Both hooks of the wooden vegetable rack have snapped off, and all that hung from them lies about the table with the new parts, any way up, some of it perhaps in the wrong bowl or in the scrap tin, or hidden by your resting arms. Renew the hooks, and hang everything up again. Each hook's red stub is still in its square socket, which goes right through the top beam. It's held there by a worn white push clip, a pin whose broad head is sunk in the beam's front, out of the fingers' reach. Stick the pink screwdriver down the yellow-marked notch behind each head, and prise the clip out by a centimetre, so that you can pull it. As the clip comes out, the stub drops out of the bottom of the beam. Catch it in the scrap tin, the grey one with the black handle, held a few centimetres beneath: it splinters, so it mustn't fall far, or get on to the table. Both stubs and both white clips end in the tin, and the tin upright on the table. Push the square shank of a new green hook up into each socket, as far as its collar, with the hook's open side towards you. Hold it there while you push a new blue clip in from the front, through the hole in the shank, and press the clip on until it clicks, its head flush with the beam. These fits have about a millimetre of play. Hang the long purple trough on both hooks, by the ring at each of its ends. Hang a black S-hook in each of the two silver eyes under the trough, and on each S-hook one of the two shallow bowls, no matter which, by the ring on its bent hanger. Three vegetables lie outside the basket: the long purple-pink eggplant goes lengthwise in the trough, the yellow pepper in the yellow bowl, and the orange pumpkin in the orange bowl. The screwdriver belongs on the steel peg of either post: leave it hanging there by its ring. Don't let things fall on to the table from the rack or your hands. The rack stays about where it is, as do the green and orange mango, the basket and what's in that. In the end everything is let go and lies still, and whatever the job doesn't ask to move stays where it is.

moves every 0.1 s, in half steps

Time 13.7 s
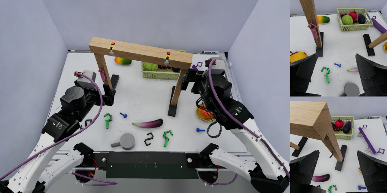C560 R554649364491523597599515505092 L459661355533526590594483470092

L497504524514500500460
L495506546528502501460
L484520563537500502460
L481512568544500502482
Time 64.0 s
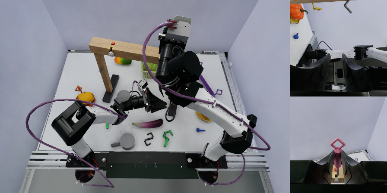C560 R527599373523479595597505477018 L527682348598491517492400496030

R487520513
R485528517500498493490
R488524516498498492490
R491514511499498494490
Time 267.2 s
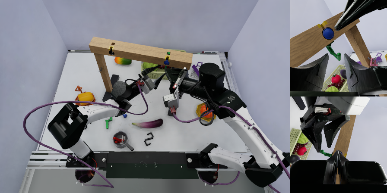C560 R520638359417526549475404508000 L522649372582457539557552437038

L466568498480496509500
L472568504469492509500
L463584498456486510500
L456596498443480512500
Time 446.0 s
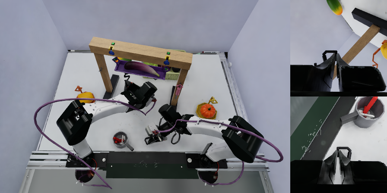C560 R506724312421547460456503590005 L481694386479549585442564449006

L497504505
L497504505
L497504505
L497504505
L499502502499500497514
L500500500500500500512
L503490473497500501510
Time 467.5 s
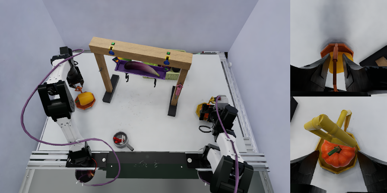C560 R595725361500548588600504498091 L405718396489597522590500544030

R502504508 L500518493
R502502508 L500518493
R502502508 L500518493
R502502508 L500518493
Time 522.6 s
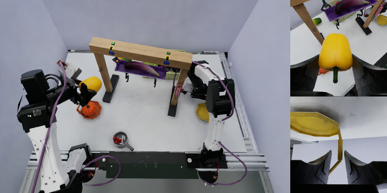C560 R598721375546586479540501592031 L448647348560536571576501435068

R507496507
R506496506
R506496506
R506496506
R506496506
R504496505
R504496505
R504496505
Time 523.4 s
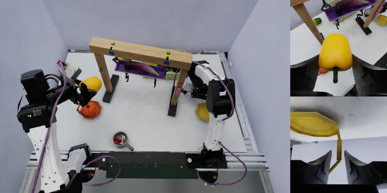C560 R598721375546586479540501592031 L448647348560536571576501435068

R503496502
R503494502
R503494502
R503494502
R503494502504500500470
R503494502504500500470
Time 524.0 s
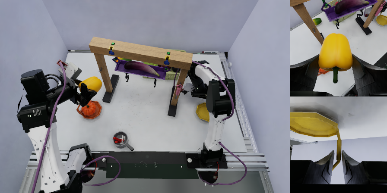C560 R598722375546586480540500592015 L448647348560536571576501435068

R503494502504500500482
R502494501503502502491
R502494501502502501491
R502494501502500501491
R500472500
R497450498
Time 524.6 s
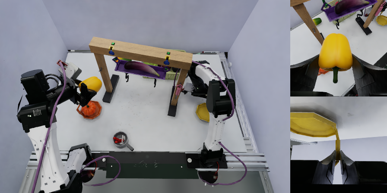C560 R598721375546586480540500592010 L448647348560536571576501435068

R497436501
R497426505504500500491
R497442501
R499462494
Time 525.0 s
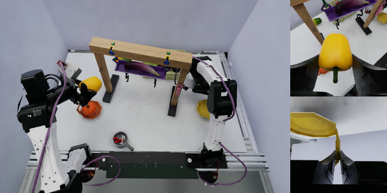C560 R598714377546587482540498592010 L448647348560536571576501435068

R499484490496500500491
R499494490494500499491
R499500490493500500491
R499500490494500499491
R499500490494500499491
R499500490494500499491
R499500490493500500491
R499500490494500499491
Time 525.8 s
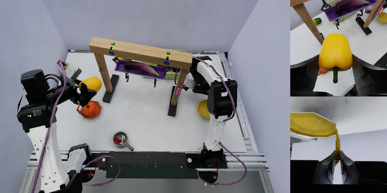C560 R598714376546587481540499592010 L448647348560536571576501435068

R499500490494500499491
R500500493
R500500493
R500500493
R500500493
R500502493
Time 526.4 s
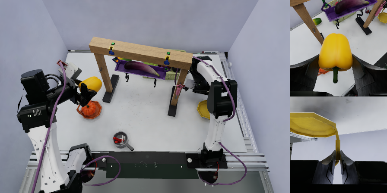C560 R598714376546587481540499592010 L448647348560536571576501435068

R501502494
R500502496
R500502496
R500502496
R500502496
R500502496
R500502496
R500502496
hold
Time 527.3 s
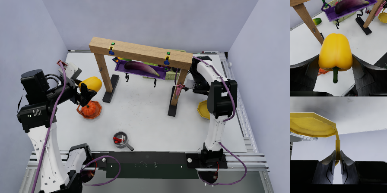C560 R598714375546586480540500592011 L448647348560536571576501435068

hold
hold
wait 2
R498504485501516503491
R496504469502530504491
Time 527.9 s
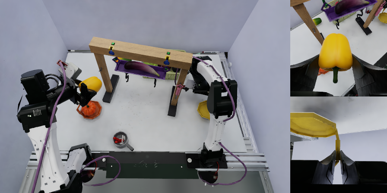C560 R598713375546586479542500591011 L448647348560536571576501435068

R491506454504544509491
R488510443504554512491
R487510435505560515491
R484504431507562516491
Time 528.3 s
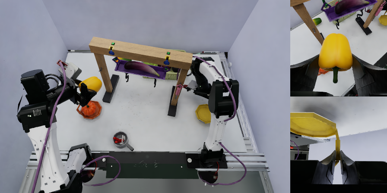C560 R598716367539587469562501579011 L448647348560536571576501435068

R480496426509562515491
R478486422514560516491
R471478414517560515491
R466476410518562516491
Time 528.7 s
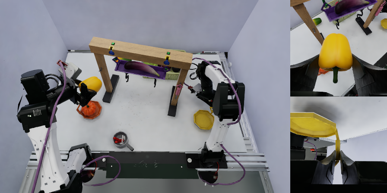C560 R598716355526588461581502559011 L448647348560536571576501435068

R469480436517546515491
R461486442516544512491
R453488440516542512491
R449492435514542511491
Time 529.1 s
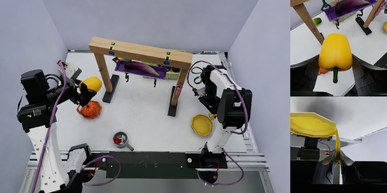C560 R594714343516590459591502542011 L448647348560536571576501435068

R441488437520542510491
R432488443521540508491
R424490441521540508491
R432494458516532508491
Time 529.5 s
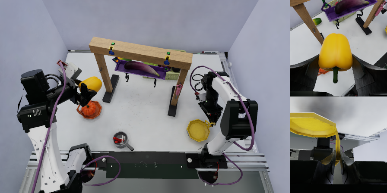C560 R588711332510592462597500525011 L448647348560536571576501435068

R427496459516532508491
R423496457516534505491
R415496447514536504491
R425494458515530507491
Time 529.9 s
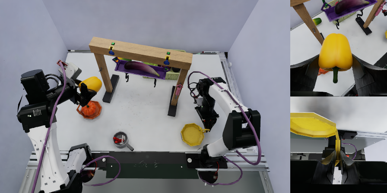C560 R579711324508594466599497514011 L448647348560536571576501435068

R423496457512534507491
R421498453509534508491
R411498442507536507491
R425496458506530509491
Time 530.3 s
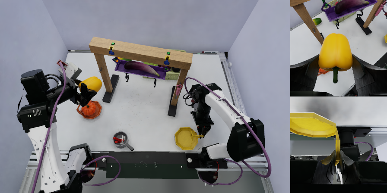C560 R570710317506595469600495503011 L448647348560536571576501435068

R420494462505534510491
R414494465501538510491
R408496462501536510491
R396496477500538512491
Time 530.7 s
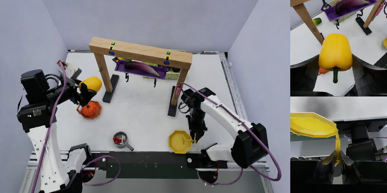C560 R561710311504595469599493491011 L448647348560536571576501435068

R390498495497542512491
R380498510496544514491
R399498517498536515491
R394496530500534519491
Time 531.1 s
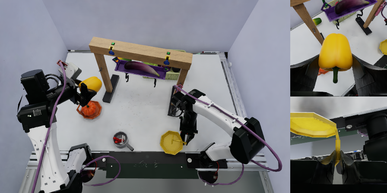C560 R550711309501594466596490476011 L448647348560536571576501435068

R390496537499534521491
R376498543497534520491
R392498536497528520491
R392498536496532521491
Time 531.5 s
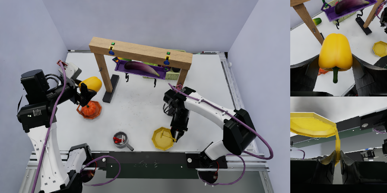C560 R539713314496593464592489463011 L448647348560536571576501435068

R391496538494536525491
R388496539494536525491
R382496542494540529491
R378492539493544533491
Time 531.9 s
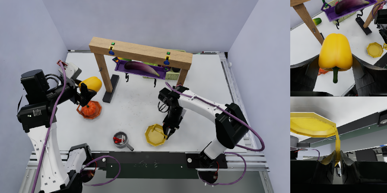C560 R529716318488592462585490448011 L448647348560536571576501435068

R380486541494550536491
R383482540492550540491
R407480531495538535491
R421488524494530532491
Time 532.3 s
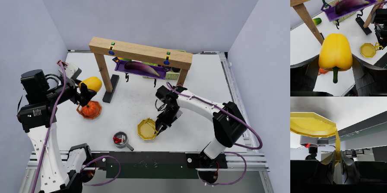C560 R518716323472589465572496431011 L448647348560536571576501435068

R434496518494524529491
R448506512494516525491
R455510507497508524491
R464510505499502521491
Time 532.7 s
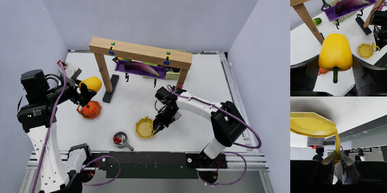C560 R515719324466588466566496425011 L448647348560536571576501435068

R467506503499500521491
R467498503502498520491
R470498503500498519491
R474502500499498516491
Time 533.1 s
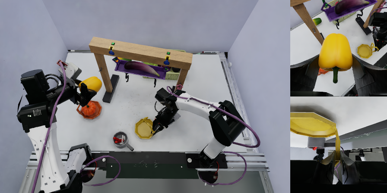C560 R515721324465587466566497425011 L448647348560536571576501435068

R476506497498498515491
R480508494497498512491
R482506496498498511491
R483504497496498510491
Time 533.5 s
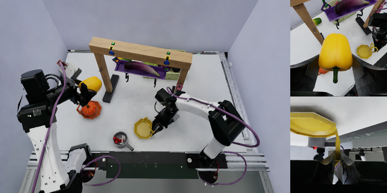C560 R514722324463586466566499425011 L448647348560536571576501435068

R486504496497498508491
R486504496497498508491
R486504496497498508491
R486504496497498508491
R486504496497498508491
R486504496497498508491
R486504496497498508491
R488504497499498506491
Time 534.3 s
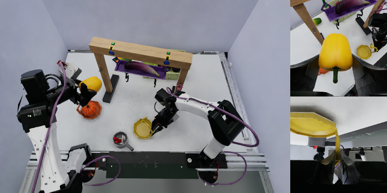C560 R513722324461585465566499425011 L448647348560536571576501435068

R490504496
R492504497
R495504497
R497504498
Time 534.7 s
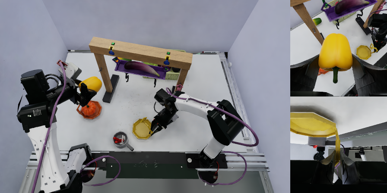C560 R512722324460585465566500425011 L448647348560536571576501435068

R498504499
R498504499
hold
R498504499
R498504499
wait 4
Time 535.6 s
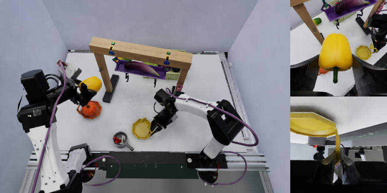C560 R512722324459584465566501425011 L448647348560536571576501435068

hold
hold
R503502499500500500521
R501502498500500500521
R503500499500500500519
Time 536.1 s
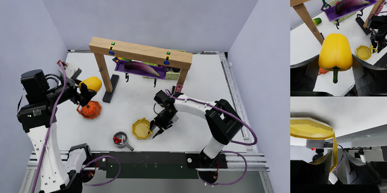C560 R513725322462585463567498426030 L448647348560536571576501435068

R496486507
R491478511505502508500
R491478511505502508500
R491476511505502508500
R502450515505498508500 L510514499502512501490
R512422522505496508500 L521526501504526505490
R512418522506496509500 L522528499504526505490
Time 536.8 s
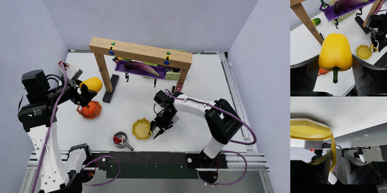C560 R514723323464585462568496426030 L449648348562536569574502432068

R519420522512496510500 L529542502502538504490
R529432514517496511500 L533556504501544503490
R542440493528492515500 L541574507499552502490
R551448475538488522500 L545584504497556501490
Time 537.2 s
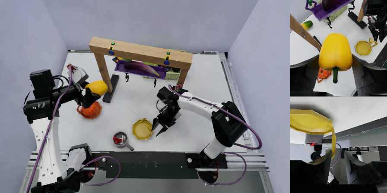C560 R518718323463586466569502428030 L452656349573537557560504420068

R557462458547482527500 L548584499498556499490
R553470457551480532500 L548580495501558498490
R537476471555478537500 L550582491501558498490
R527482479554476538500 L552582488500558496490
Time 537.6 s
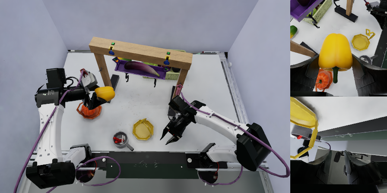C560 R528717313456587479574521436030 L458669351584540536537504407068

R516484489555476540500 L553584486500556496490
R509486494555476540500 L554584482500554493490
R500482504544482532500 L541556481501540491490
R495482508544482532500 L540552478501540491490
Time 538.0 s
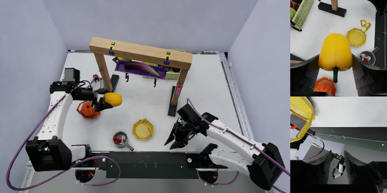C560 R531719309447584490575542449030 L464682352590541515515504401068

R493484507545480530500 L543554477499540490490
R494484506540482527500 L539548475497536489490
R490478508545480530500 L541560472495536490490
R485478512547480530500 L542560470496536488490
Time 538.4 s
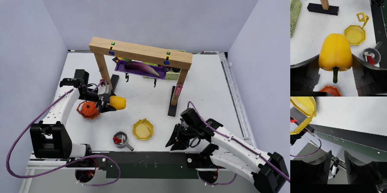C560 R532721307440580498574554461030 L469692352591541500497506400068

R488482511542482527500 L541550469495534490490
R484478514546480529500 L542558467493534489490
R481476519547480530500 L539560463493534489490
R481478519546480529500 L539560461493532489490
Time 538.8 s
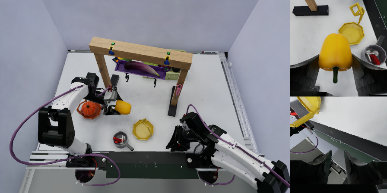C560 R533723307434575504572565475030 L475702351590541484479507402068

R479478522546480529500 L540564454488530490490
R475472525547480530500 L541564453485528490490
R474470526549480531500 L541562453485528490490
R469470530554476534500 L530542464486518492490
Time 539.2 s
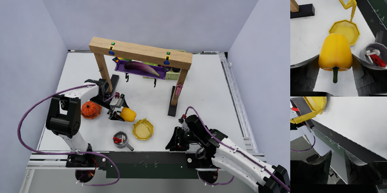C560 R532725308429569510569572490030 L481714346586540468464503407068

R466470535559472534500 L517518473489508491490
R463468543563468535500 L507496481491500492490
R461464551567466537500 L505488484491500492490
R463462555569466536500 L504488482490498494490
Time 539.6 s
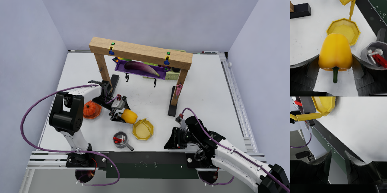C560 R530728311422561513562577512030 L482716346585540466462504408068

R467462557572466536500 L504488479488498493490
R469456556575464535500 L504488479487498494490
R473450558578464534500 L504486479487498494490
R479448556579462533500 L504486479485498493490
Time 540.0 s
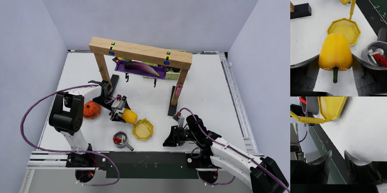C560 R528730316416552515553576536030 L482716346585540466462505408068

R485446550580460531500 L504486479485498493490
R491446541580458527500 L504486479485498493490
R495446530578458523500 L504486479485498493490
R497442524575460519500 L504486479485498493490
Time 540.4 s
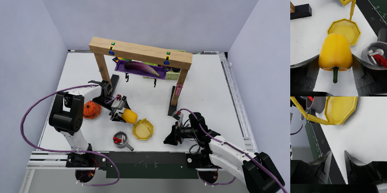C560 R529729319411543513542567561030 L482716346586539466462505408068

R498438525574464518500 L502488478486498496490
R493432526574466518500 L501492479488500497490
R490426527573470515500 L500496486491500499490
R477420526575470516500 L499496490
